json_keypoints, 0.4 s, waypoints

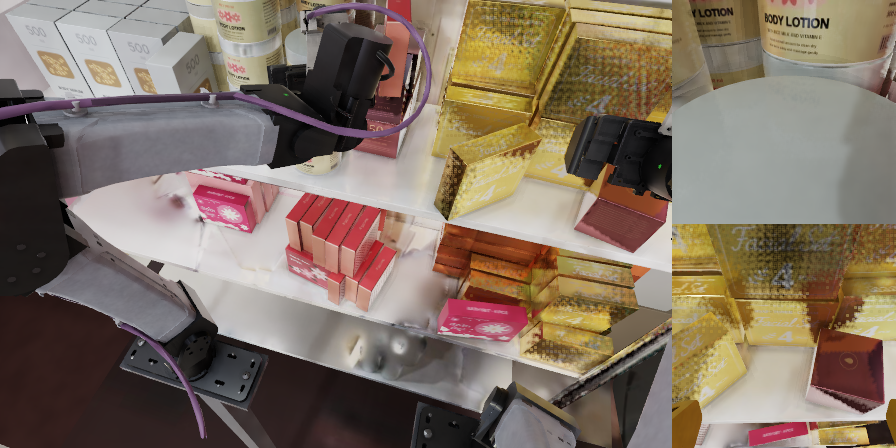R 275 -269 204, 85 -2 -53, -2 -100 1, 93. L 370 134 182, 87 45 -18, 46 -89 -1, 92. Camera -140 -46 498, 59 18 -78, 29 -96 0
{"right": {"points": [173.1, -266.9, 267.3, 275.8, -213.0, 203.1, 273.7, -326.0, 204.3]}, "left": {"points": [264.8, 79.9, 203.0, 395.4, 84.1, 181.2, 344.0, 183.9, 182.2]}}

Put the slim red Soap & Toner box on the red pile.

{"right": {"points": [172.9, -266.9, 267.3, 275.8, -213.0, 203.1, 273.7, -326.0, 204.4]}, "left": {"points": [202.9, 71.8, 215.4, 333.5, 57.8, 197.0, 296.2, 164.4, 197.6]}}
